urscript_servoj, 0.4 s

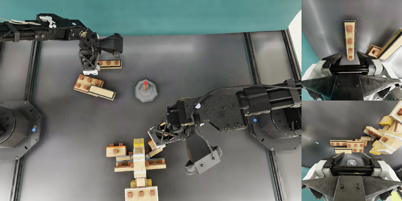R joints 5 8 11 1 72 -113, -36 -84 129, -1 -1 -100, -46 89 -1, 60. L joints 42 18 22 0 51 41, 249 188 12, -1 2 -100, -100 -1 1, 50. Camera -120 -7 704, 29 -2 -96, -3 -100 1
servoj([0.0856, 0.1317, 0.1958, 0.0097, 1.2578, -1.9661]) # right
rq_move(2) # right
servoj([0.7253, 0.3061, 0.3896, 0.0073, 0.8930, 0.7164]) # left
rq_move(46) # left

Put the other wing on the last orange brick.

rq_move(0) # right
servoj([0.6858, 0.1588, 0.3454, 0.0096, 1.0798, 0.4557]) # left
rq_move(45) # left
